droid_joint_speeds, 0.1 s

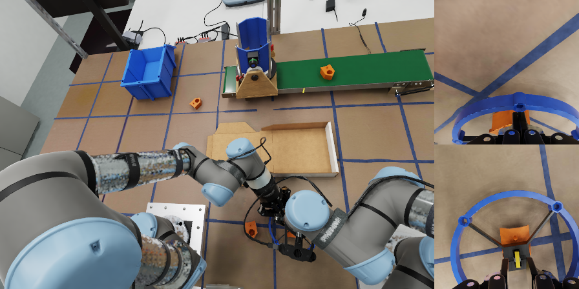R joints 143 -107 144 -126 -90 243, 68 -70 74, 1 0 -100, 16 99 0, 22. L joints -123 -97 -142 -42 56 -72, 105 -35 42, -43 -39 -81, 68 -73 -1, 3. Camera -2 2 859, 40 24 -89, 9 -97 -22

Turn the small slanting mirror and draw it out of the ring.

[0.00, -0.13, -0.12, 0.24, 0.00, 0.00, 0.75, 0.00, 0.00, 0.00, -0.01, 0.00, 0.00, 1.00]
